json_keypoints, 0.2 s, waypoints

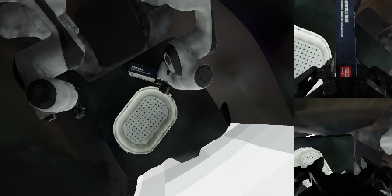R 327 -247 288, -3 0 -100, -100 -1 3, 85. L 387 76 115, -24 -25 -94, -73 69 0, 47. Camera 485 -47 1252, -5 2 -100, 45 89 0
{"right": {"points": [330.6, -246.7, 408.4, 379.8, -246.4, 287.0, 275.0, -247.1, 289.8]}, "left": {"points": [415.8, 106.1, 227.7, 362.8, 98.7, 115.3, 411.3, 53.0, 115.2]}}

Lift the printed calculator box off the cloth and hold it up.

{"left": {"points": [410.2, 105.8, 227.2, 373.2, 84.7, 114.2, 392.2, 66.8, 114.4]}}
